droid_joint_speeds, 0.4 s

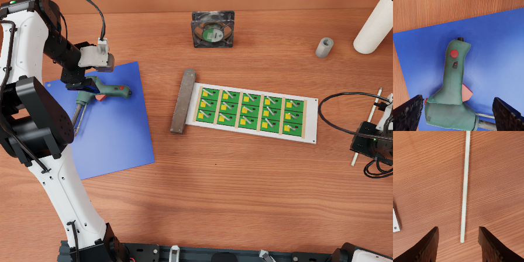R joints -15 80 42 -30 2 8, 284 -335 73, 35 -14 -93, -40 -92 -1, 41. L joints 17 137 127 -83 14 105, 442 348 102, 3 -25 -97, -100 -5 -1, 70. Camera 40 9 748, 37 9 -93, 5 -100 -8

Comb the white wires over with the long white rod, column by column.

[-0.02, 0.08, 0.07, -0.06, 0.00, 0.01, 0.58, -0.02, 0.14, 0.25, -0.14, -0.08, 0.05, 0.26]
